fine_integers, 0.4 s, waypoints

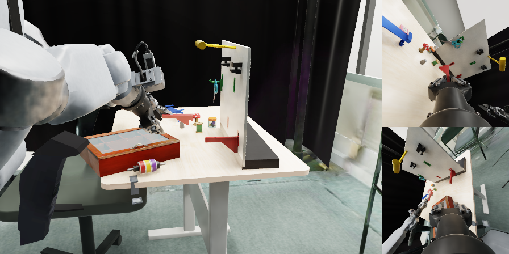R 402 125 143, 40 69 -61, 9 -69 -72, 40. L 458 459 80, 82 -52 -24, -5 -48 87, 14. Camera 350 -734 406, 15 94 -30, 99 -15 0
40180,12520,14282,-22740,964,-5250,4042,45808,45894,7990,18606,5316,10172,1361

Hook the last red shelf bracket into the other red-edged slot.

42820,8880,15975,-18952,4898,-7018,5777,52550,37992,8428,15115,7247,8092,0
